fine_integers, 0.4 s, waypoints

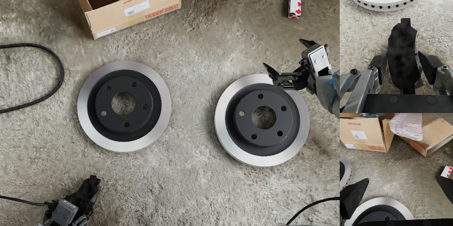R 423 -332 231, 79 22 -57, 26 -96 0, 101. L 259 212 62, 45 -49 -75, -74 -67 0, 47. Camera 135 28 1331, 20 -7 -98, -31 -95 0
42251,-33244,23105,-26588,-3574,-13867,10140,25878,21223,6161,24653,-10909,9384,4735

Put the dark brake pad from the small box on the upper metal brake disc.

42251,-33244,23105,-26588,-3574,-13867,10140,25825,21224,6982,24667,-10891,9390,230
